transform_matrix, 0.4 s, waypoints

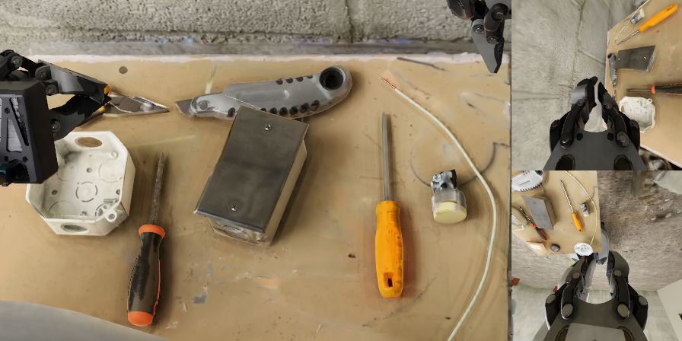R 420 -215 255, -14 4 -99, -8 -100 -3, 36. L 429 116 176, 52 -76 -40, -69 -9 -72, 0. Camera -4 -180 979, 41 18 -89, 11 -98 -14
right matrix: 0.987 -0.079 -0.140 0.420 -0.074 -0.996 0.040 -0.215 -0.143 -0.029 -0.989 0.255; gripper: 0.036
left matrix: -0.507 -0.690 0.517 0.429 -0.646 -0.092 -0.757 0.116 0.570 -0.718 -0.399 0.176; gripper: 0.000

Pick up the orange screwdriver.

right matrix: 0.998 -0.031 -0.059 0.393 -0.030 -0.999 0.017 -0.181 -0.059 -0.015 -0.998 0.190
left matrix: -0.831 -0.480 0.281 0.421 -0.461 0.312 -0.831 0.076 0.311 -0.820 -0.481 0.144
